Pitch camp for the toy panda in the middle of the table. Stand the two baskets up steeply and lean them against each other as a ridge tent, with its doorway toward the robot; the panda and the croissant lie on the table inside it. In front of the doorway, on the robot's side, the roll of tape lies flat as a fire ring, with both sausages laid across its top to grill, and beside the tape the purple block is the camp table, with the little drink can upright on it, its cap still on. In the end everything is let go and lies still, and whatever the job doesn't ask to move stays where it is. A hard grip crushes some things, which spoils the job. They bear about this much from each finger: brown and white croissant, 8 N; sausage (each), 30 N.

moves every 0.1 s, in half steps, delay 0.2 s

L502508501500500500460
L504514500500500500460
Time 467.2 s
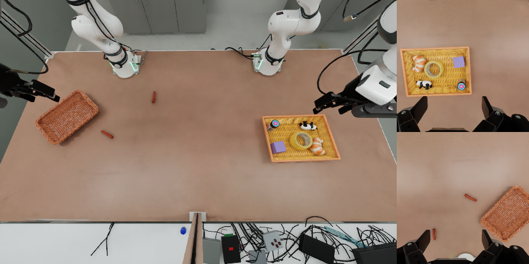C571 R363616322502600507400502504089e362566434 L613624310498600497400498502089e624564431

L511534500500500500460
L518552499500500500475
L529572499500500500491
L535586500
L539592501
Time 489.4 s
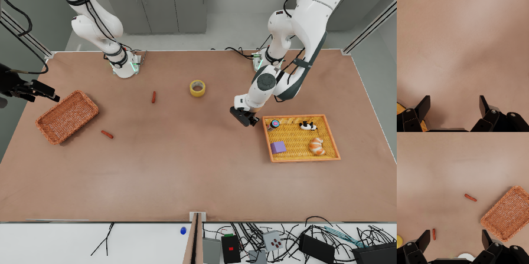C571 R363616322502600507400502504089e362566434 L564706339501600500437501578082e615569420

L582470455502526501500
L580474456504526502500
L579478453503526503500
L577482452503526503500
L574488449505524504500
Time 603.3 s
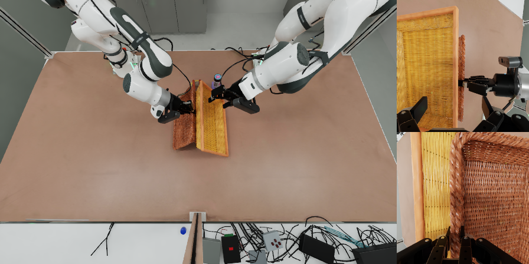C571 R491682342566575501425566500018e384575419 L515650336436577499423436499090e647577410

R497498503
R492502503
R492506503
R492506503
R492506503
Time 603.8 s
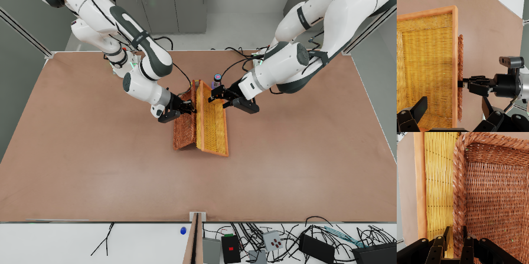C571 R492681342566575500425566500026e384575420 L515650336436577499423436499090e647577410

R494506504
R496506505
R496504505
R498502504
hold
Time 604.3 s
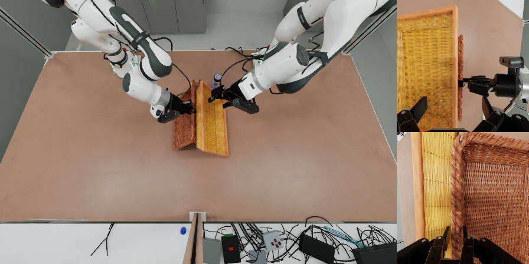C571 R491682342566575501425566500026e384574420 L515651336436577499423436499090e647577410

R497494501
R496492500
R487484501
R480478500
R471466503
R462456501
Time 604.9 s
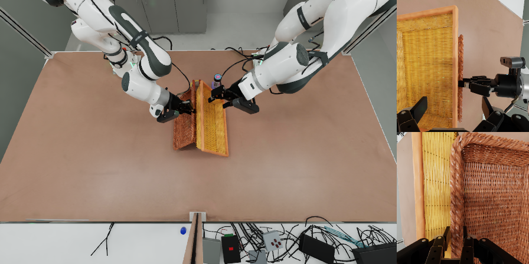C571 R490680342566575500425566500026e383573421 L515651336436577499423436499090e647577410

R451446503500498500540
R445438503500498500540
R438432504499498502540
R434430502499500502540
R438434504499500502536
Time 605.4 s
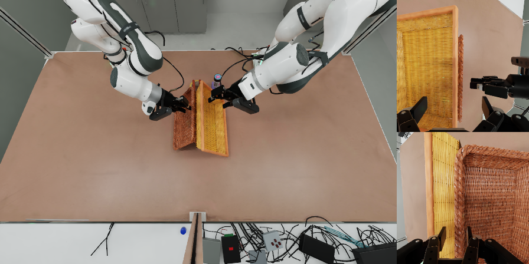C571 R482671341566575501425566499053e379570428 L515651336436577499423436499090e647577410

R442440504501500503523
R455456505501500503511
R468468504
R482484501
R491494501
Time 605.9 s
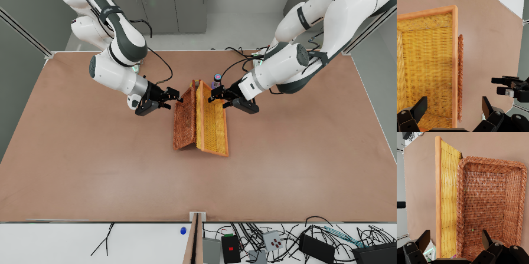C571 R472660342566575500425566499089e374566436 L515651336436576499424436499090e647577410

R496498498
hold
R500498496
R500496496
R500496496
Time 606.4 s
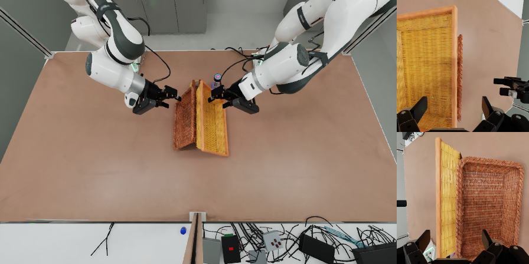C571 R471660342566575500425566499089e374566438 L515650336435576500424435499090e647577410

R502494496
R506494496
R508494497
R507496499
R507498499
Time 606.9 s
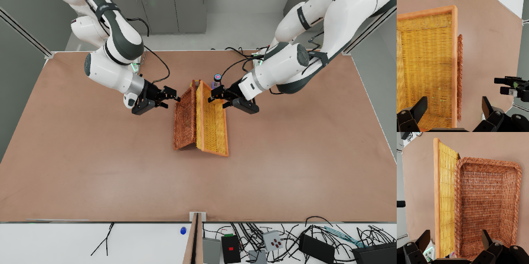C571 R470659342565576500424565499089e374566438 L515650336435576500424435499090e647577410

R504500500
hold
hold
hold
hold
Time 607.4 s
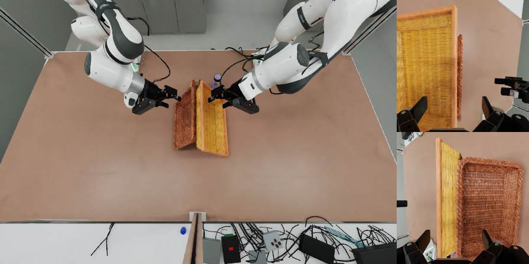C571 R471659342566575500425566499089e374566438 L515650336435576500424435499090e647577410

hold
hold
hold
hold
hold
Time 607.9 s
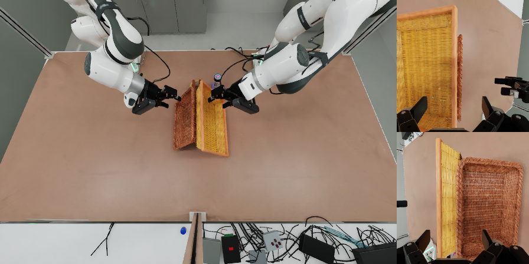C571 R471659342566575500425566499089e374566438 L515650336435576500424435499090e647577410

hold
hold
hold
hold
hold
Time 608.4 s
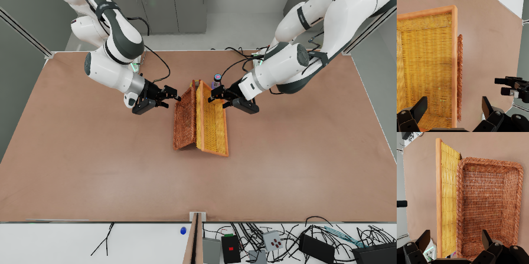C571 R471659342566575500425566499089e374566438 L515650336435576500424435499090e647577410

done
